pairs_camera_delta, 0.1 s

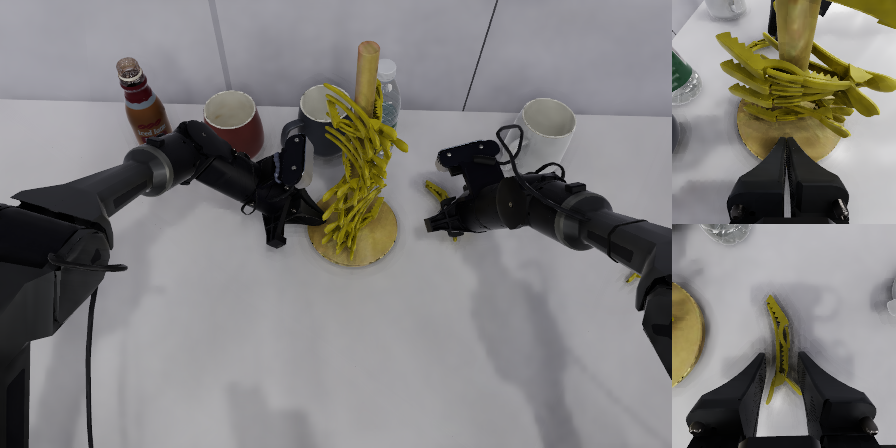R 180 -15 811, -17 7 98, 95 -25 18, 32. L -28 -9 800, 70 37 61, -1 86 -51, 0. Camera 695, 2 -53 -85

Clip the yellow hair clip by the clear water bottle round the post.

R: position x=+1 y=-12 z=-21 rotation rx=+1.8 ry=-1.5 rz=-1.7 grip=+7 | L: position x=-4 y=+6 z=+6 rotation rx=-0.7 ry=-1.2 rz=+0.9
